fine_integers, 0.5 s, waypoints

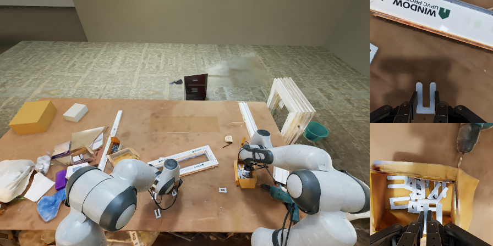R 495 -410 119, -8 0 -100, -100 6 8, 8. L 374 89 48, 0 0 -100, 54 -84 0, 29. Camera -49 50 1151, 69 -4 -73, -3 -100 2
49512,-41012,11851,21197,-22406,-837,799,37446,8878,4773,30123,8836,-83,2899

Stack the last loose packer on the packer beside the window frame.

51334,-29245,9756,21356,-22311,-875,47,36925,17093,4735,30501,7371,-91,6
